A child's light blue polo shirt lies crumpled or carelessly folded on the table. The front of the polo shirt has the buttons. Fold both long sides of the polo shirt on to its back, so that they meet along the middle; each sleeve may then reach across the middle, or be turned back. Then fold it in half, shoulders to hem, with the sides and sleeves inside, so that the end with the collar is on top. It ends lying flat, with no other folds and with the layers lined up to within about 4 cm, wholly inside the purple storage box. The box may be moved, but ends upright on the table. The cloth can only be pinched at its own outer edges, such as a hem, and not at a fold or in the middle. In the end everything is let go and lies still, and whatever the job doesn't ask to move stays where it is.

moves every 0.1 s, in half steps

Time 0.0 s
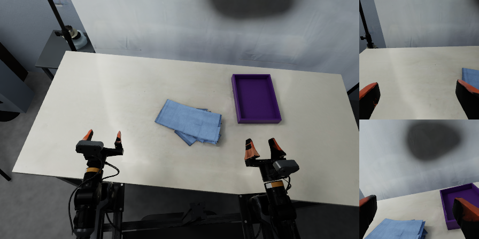C563 R571673321486495599592536515100 L432690334504521598600502495100

R500500508485502497460 L500480508487500499460
R501500516469502497460 L499462515475500499460
R500498520458502493460 L500448527465500499460
R498500521453502492470 L499448535463500498469
R496504521453500492483 L511460541461504498482
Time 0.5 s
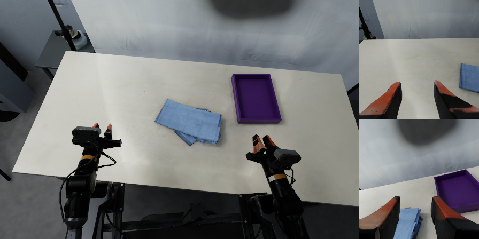C563 R572673324488518598593536505040 L432682338505539592600501494040

R493506522453498490495 L522470542461510498494
R484508522454492487500 L539482539463516500500
R476508524456488485500 L550490534467522501500
R468508523457482483500 L561496526470524503500
R462508523459478482500 L568500522472528504500
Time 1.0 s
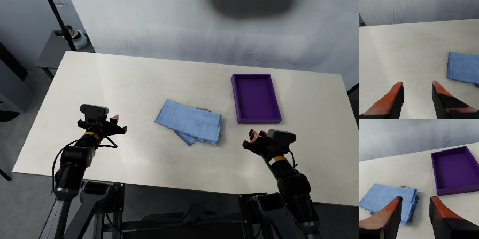C563 R568674328486548586596529500037 L440678345516559579598499481037

R456510522465474479500 L577504516474530504500
R449512521467470479500 L578506512475530506500
R445514520471468478500 L581508507475530508500
R445514520474466475500 L583508504475530508500
R440516517476464476500 L584510500475528509500
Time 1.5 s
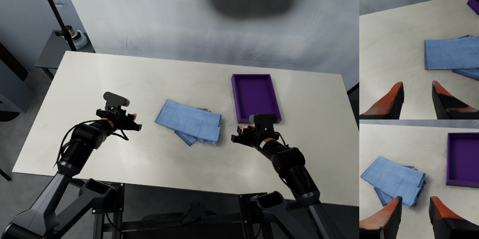C563 R559676332478567571598518513037 L455679347528571564592499462037

R440518515476464476500 L585512496476528511500
R437520514476464476500 L586514491478528513500
R437522512476464476500 L585516487478528513500
R457516507484474483500 L557514490484518510500
R460518505486476485500 L554512486486516509500
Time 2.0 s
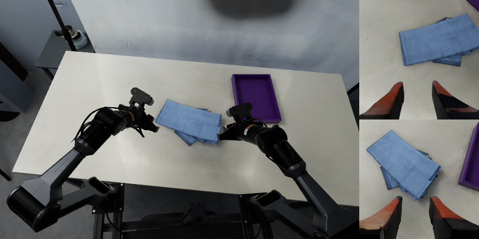C563 R547681335475582552594506534037 L473682345533583545582499443037

R460518503487476487500 L554512484488516509500
R458516503487476487500 L556514484488516511500
R472512502490482490500 L537510490492510508500
R475510499492486492500 L529508492493508508500
R477510499492486492500 L526508490493508506500
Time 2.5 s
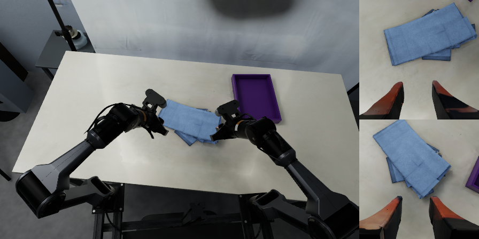C563 R541684336475587543589503545037 L482684343532587537576500435037

R477510499492486493500 L528508490493508506500
R482510500494488493500 L525508491493508506500
R482508500495490495500 L523506491495506505500
R484506500495490495500 L521506491495506505500
R485506499495490495500 L521506491495506505500
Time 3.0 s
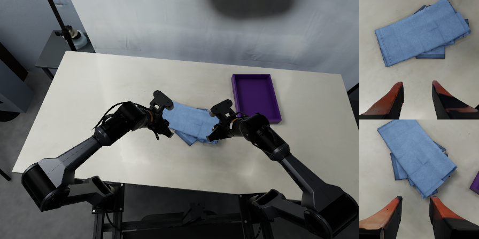C563 R537685336476589538586501551037 L486685341531589533573500431037

R485506499495490495500 L517506492495504505500
R485506499495492495500 L515506493497504505500
R490504500497494497500 L509504496
R494502499 L506502499
R496502499
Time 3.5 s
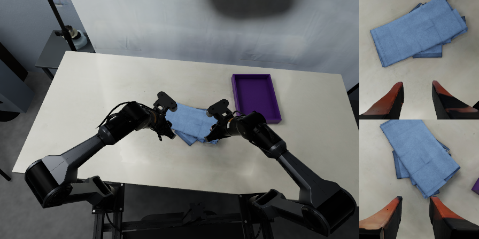C563 R536686336476590536585501553037 L488686340530590531571500430037

R496502499
R496502501
hold
hold
hold
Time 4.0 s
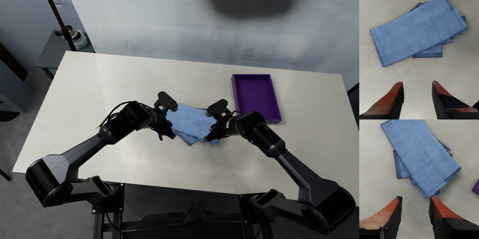C563 R536686336476590536584501554037 L488686340530590531571500430037

hold
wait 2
R519500504500508500500 L501518524500494498500
R539498510500514500500 L505534550502488498500
R552498511500518500500 L508542564503484495500
R561498509500522500500 L503548571505482495500
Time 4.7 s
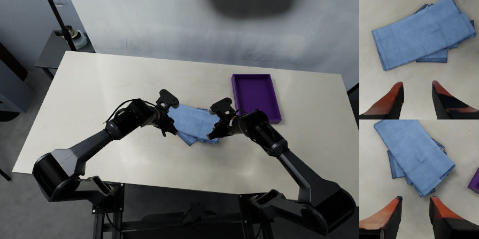C563 R540686338479591536587501549037 L490691346529590532575500434037

R562498505500522500500 L498552574505482495500
R560500503500522500500 L495552571505482497500
R562500503500524500500 L491554570505482495500
R564500500500524500500 L488558568505482495500
R564498500502522500500 L487556564503484495500
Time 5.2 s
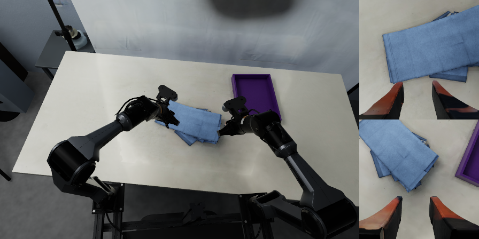C563 R551686339484591539593501537037 L489702360526589537582500443037

R563500498502524498500 L483558563503484495500
R565500496502524498500 L481560563505484495500
R562500495500524498500 L478558560505484495500
R543500493500516500500 L476560557505484493500
R525500494500510500500 L473560555505484493500
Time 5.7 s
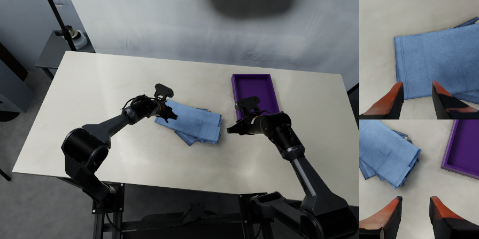C563 R560686339489591540597501525037 L486715372524588541588498452037

R513502495 L474558549505486493500
R509502496 L481540535503490495500
R509500496 L482532529503490495500
R509500496 L483528524503492495500
R507500496 L480528523503492495500
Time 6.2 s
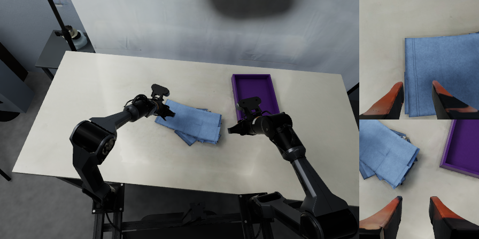C563 R561686339489591541597501524037 L483723378524587544591497458037

R505500497 L481528518501492496500
L483524516502494498500
L485518514502494498500
L486516511
L486514511
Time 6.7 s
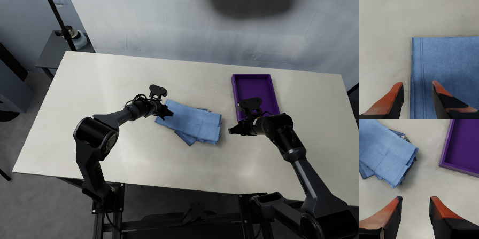C563 R562686338490591541597501523037 L481728381523586545592496461037

L486516511502496498500
L488514509
L491508506
L493504504
L493502504
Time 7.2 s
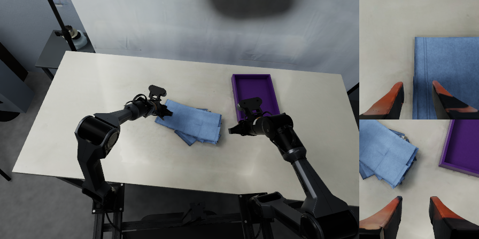C563 R562686338490591541597501523037 L480729382523586545592495462037

L493502504
L492500502
L494500501
hold
hold
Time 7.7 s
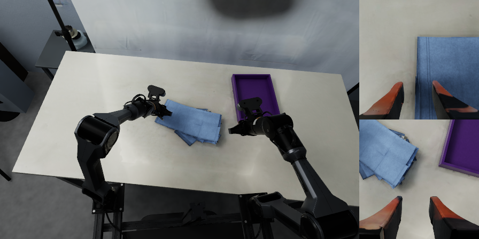C563 R562686338490591541597501523037 L479730382523586545593495462037

hold
hold
L509506514502504502487
L516512527505506505487
L516512527505506505493
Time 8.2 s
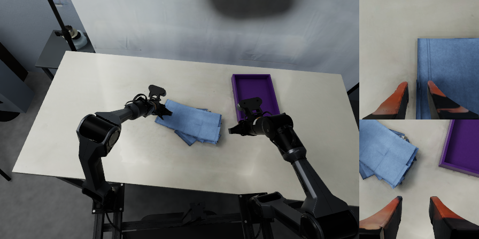C563 R562686338490591541597501523037 L479731384522586546592497461025

L518512525505506505500
L519512522505506503500
L519512520503506503500
L517512513
L514512507
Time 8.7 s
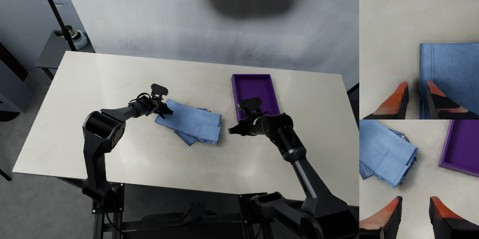C563 R562686338490591541597501523037 L480734387521586547591500459025

L511514504
L511514502
L511516502
L510520498
L509518496
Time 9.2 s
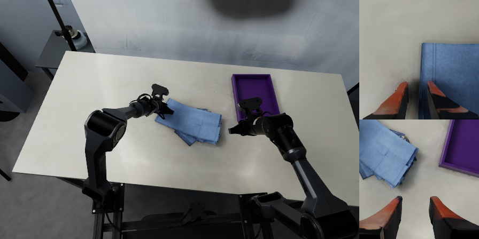C563 R562686338490591541597501523037 L481735389522585548591500458025

L507518492
L506518490
L504518489
L504518489
L504518489
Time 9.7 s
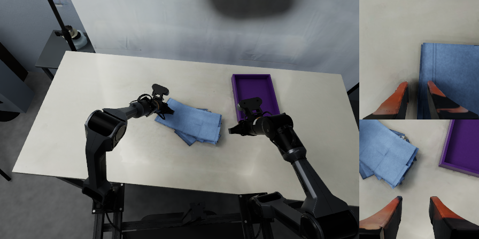C563 R562686338490591541597501523037 L482735389523584549591500458025

L502516489
L500516490
L498514490
L496514493
L494514493
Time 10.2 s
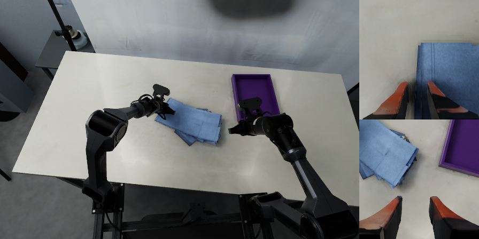C563 R562686338490591541597501523037 L483736389523584549591500458024

L494512493
L494512493
L494512493
L494512493
L494512493
L494512491
L494512491
L494512491
L494512491
L494500493497500503476
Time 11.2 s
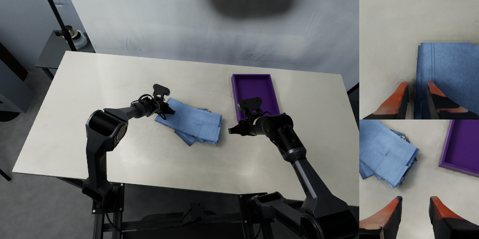C563 R562686338490591541597501523037 L483736389523584549591500457019

L494490493497500503476
L490490494498498502488
L489492494498498500488
L489492496498498500488
L489492496
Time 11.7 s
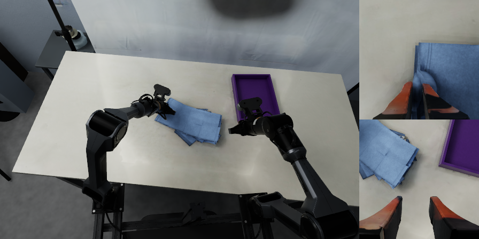C563 R562686338490591541597501523037 L484736389524584548590500457013

L489492496
L489492496
L489494498
L493494497
L496494501
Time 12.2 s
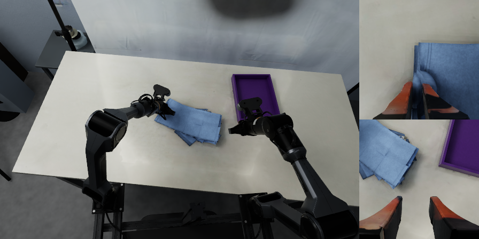C563 R562686338490591541597501523037 L483735388523585547590500457012

L498494502
L501494504
L501496504
L501496504
L501496504
L501496504
L500496502
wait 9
L518454500503500505490
L534410497507502513490
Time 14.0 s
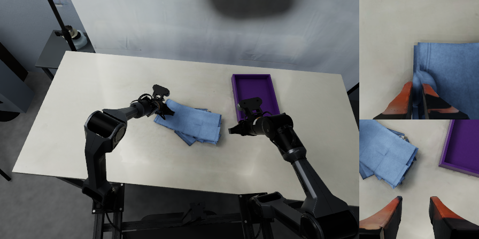C563 R562686338490591541597501523037 L482735387521586546591500458012

L554372496514514515490
L578350499520526516490
L582350492522532516490
L578354483520534518490
L570356474520536518490
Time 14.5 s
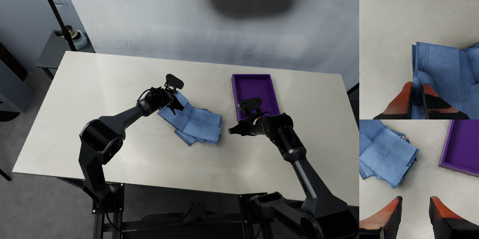C563 R562686338490591541597500523037 L493709384514585550583518446012

L565356471520538518490
L560360473522542518490
L556366474526546515490
L550372475527546512490
L548374475527548512490
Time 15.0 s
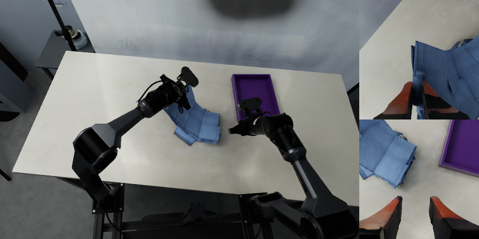C563 R562686338490591541597500523037 L502685378518581555562534429012

L545374472527546512490
L540374469529546512490
L537372461529546510490
L531370456531546510490
L522364450532546507490
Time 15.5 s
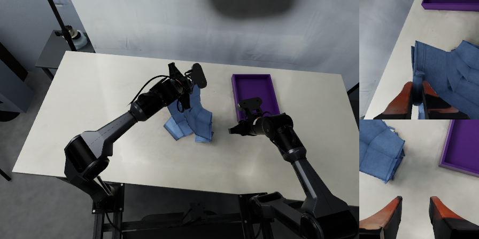C563 R562686338490591541597500523037 L507666372526575560537550422012

L517362445531546503490
L507360439533546501490
L502360436533546501490
L499364429535546501490
L496366425536544498490
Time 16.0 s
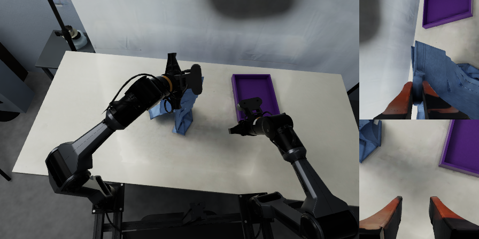C563 R562686338490591541597500523037 L505641360541565564508568427012

L496372417538542496490
L495374411540542493490
L490378406541540491490
L485382403543540491490
L493414432530528489490
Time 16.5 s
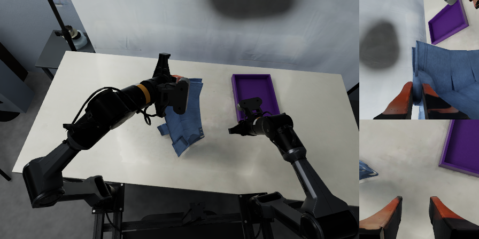C563 R562686338490591541597500523037 L501621343557550565491582444012

L503444465521518491490
L512466487510510492490
L515474493508506492490
L513472493508506490490
L513472493506506490490
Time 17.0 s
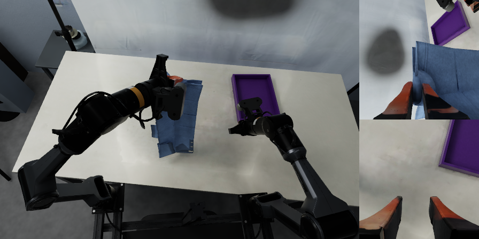C563 R562686338490591541597500523037 L501618340561547564489585448012

L511474495506504490490
L505480497505502495490
L503484495
L500490498
L498496500
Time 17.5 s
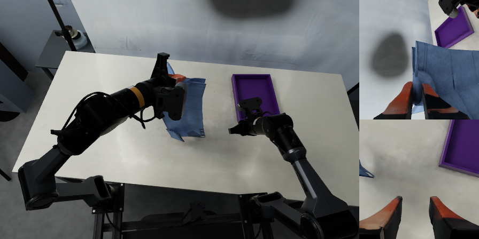C563 R562686338490591541597500523037 L502615339563544564491586450012

hold
hold
hold
hold
hold
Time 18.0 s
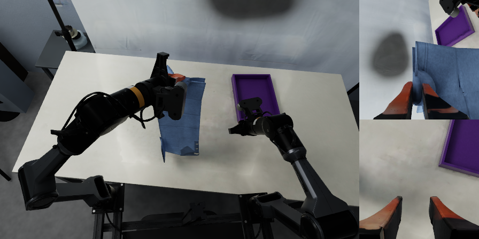C563 R562686338490591541597500523037 L502615340563544564491586450012

hold
hold
hold
hold
hold
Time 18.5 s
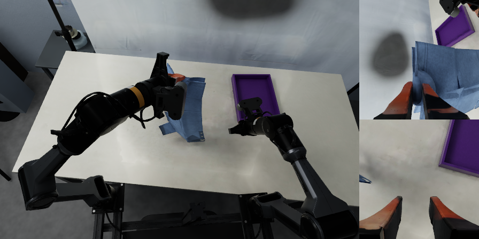C563 R562686338490591541597500523037 L502615340563544564491586450012

hold
hold
hold
hold
hold
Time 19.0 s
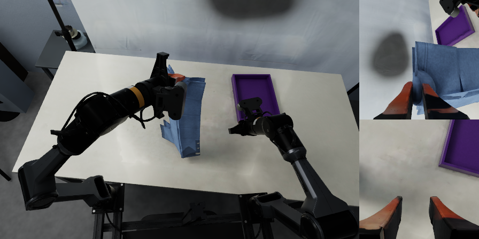C563 R562686338490591541597500523037 L502615340563544564491586450012

hold
hold
hold
hold
hold
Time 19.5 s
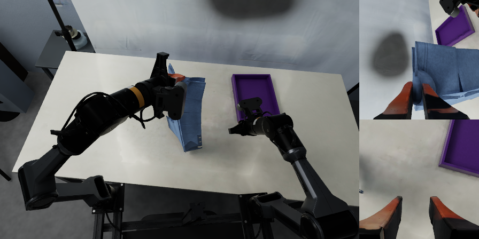C563 R562686338490591541597500523037 L502615340563544564491586450012

hold
hold
hold
hold
hold
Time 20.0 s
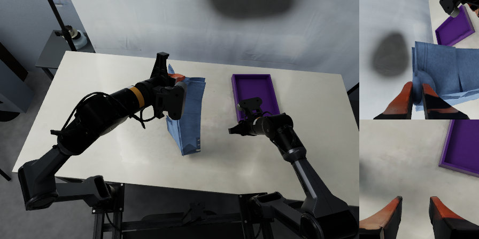C563 R562686338490591541597500523037 L502615340563544564491586450012

hold
hold
hold
hold
hold
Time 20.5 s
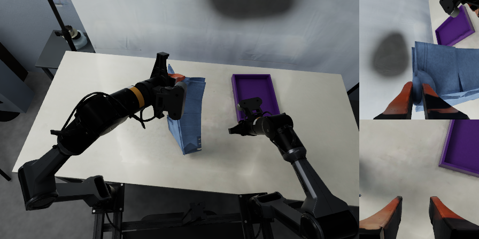C563 R562686338490591541597500523037 L502615340563544564491586450012

hold
hold
hold
hold
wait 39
L506494529504500499490
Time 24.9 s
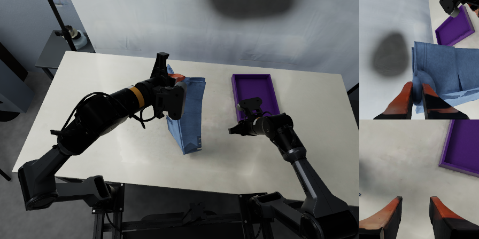C563 R562686338490591541597500523037 L502615340563544564491586450012

L513490559508500500490
L521486577510502500490
L523486585512502499490
L517484588514500497490
L511482590514498497490
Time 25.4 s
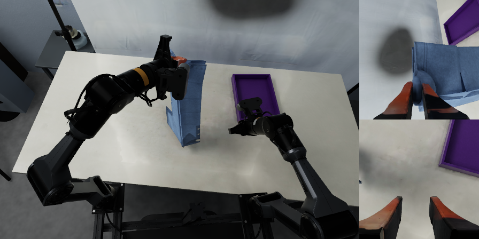C563 R562686338490591541597500523037 L503613355561540568491589456012

L503480589515498495490
L495480589515496495490
L491480588515496495490
L489478590515496495490
L489478592515496495490
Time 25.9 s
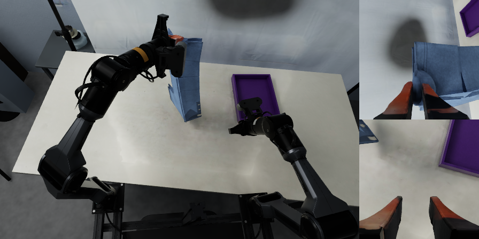C563 R562686338490591541597500523037 L501611373559532574494593464012

L491480590515496495490
L499482590518496496490
L508482592518498496490
L514482591518500496490
L514486593518500496490
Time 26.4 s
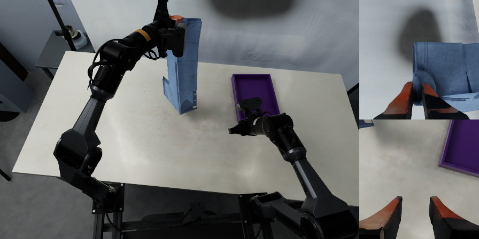C563 R562686338490591541597500523037 L501609391558524578495596474012

L510490594520500496490
L508492592520498496490
L502496592520498496490
L498500593520496496490
L491500592520496496490
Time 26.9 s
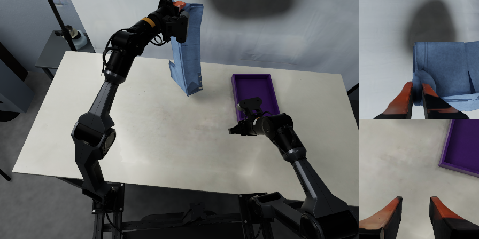C563 R562686338490591541597500523037 L503610410558515580496599485012

L488522556499498496490
L486542521481500498490
L487550476469504499490
L490552447463504498490
L491542441467504497490
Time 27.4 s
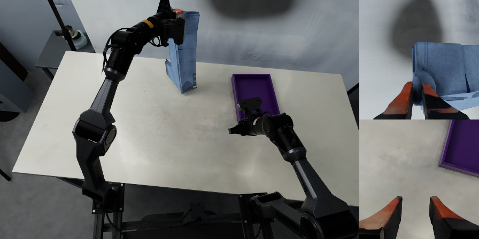C563 R562686338490591541597500523037 L501620410558527577495595471012

L492536434471502496490
L491538432475502497490
L492544428475502499490
L497552429480504500490
L499556431482504500490
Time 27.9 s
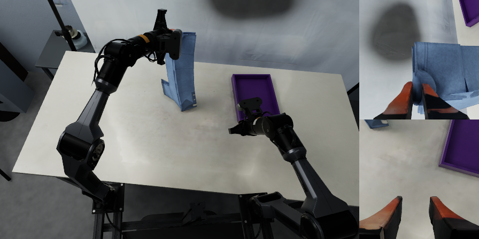C563 R562686338490591541597500523037 L499628397558539571494589456012

L500558436485504499490
L503556438487504499490
L503556440489504496490
L502556442491504496490
L502558442493504497490
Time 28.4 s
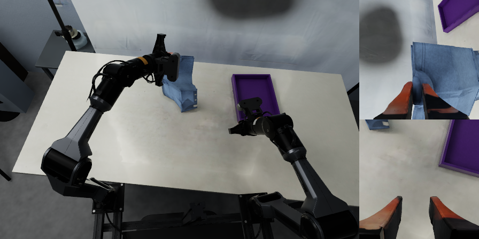C563 R562686338490591541597500523037 L497643382559547565492584447012

L504560442493504497490
L504558444493502497490
L504556444
L504556442497500497490
L504554444497500495490
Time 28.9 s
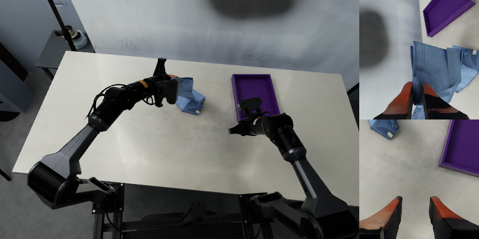C563 R562686338490591541597500523037 L498656369560550562491582443012

L500556445
L496558446498500498490
L494558446
L501556447499502496490
L506556445503504493490
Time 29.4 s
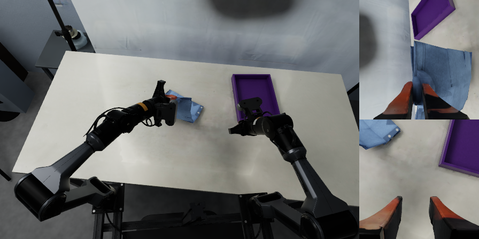C563 R562686338490591541597500523037 L497669357561551560490581442012

L510554445505504493490
L513554446508502492490
L513552446510502492490
L513552448512500489490
L500554453510496492490
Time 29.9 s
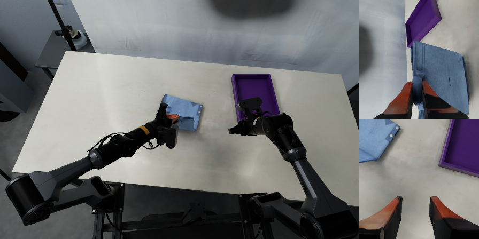C563 R562686338490591541597500523037 L500682344566545560491584447012

L485558458512492497490
L475560462512492499490
L475562462506492501490
L481564459500494502490
L485566458494492501490
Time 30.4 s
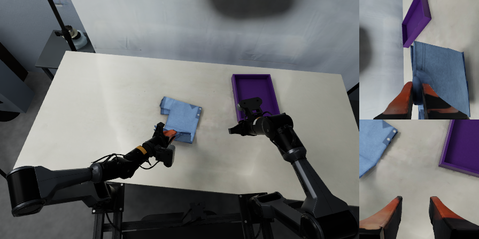C563 R562686338490591541597500523037 L497693334566541563492587452012

L485574458491492504490
L482578457489494505490
L483572461489494505490
L486552472490494502490
L489544478490494502490
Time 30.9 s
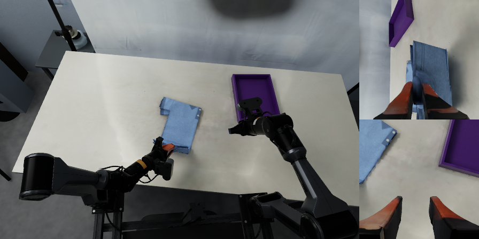C563 R562686338490591541597500523037 L496706324564546561491584446012

L488542482488494503490
L488542482489496505490
L488538484491496506490
L489534488493496506490
L490530492493496506490
